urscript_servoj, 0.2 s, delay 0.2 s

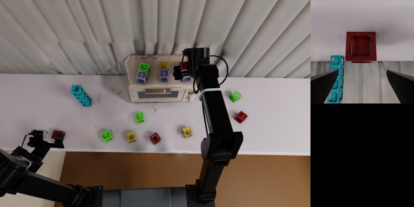R joints 2 115 110 -46 -4 -3, 533 -211 268, 60 7 -80, -12 99 0, 84. L joints 57 115 37 27 53 46, 290 476 65, 86 -8 -50, 9 100 0, 84. Camera 56 -47 960, 41 -1 -91, -1 -100 0
servoj([0.0334, 2.0080, 1.9123, -0.8002, -0.0646, -0.0608]) # right
rq_move(0) # right
servoj([0.9983, 2.0040, 0.6499, 0.4676, 0.9269, 0.7945]) # left
rq_move(0) # left

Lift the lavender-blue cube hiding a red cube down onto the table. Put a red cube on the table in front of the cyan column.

servoj([0.0345, 2.0058, 1.8784, -0.7673, -0.0633, -0.0599]) # right
servoj([0.9985, 2.0411, 0.6480, 0.5043, 0.9293, 0.7947]) # left
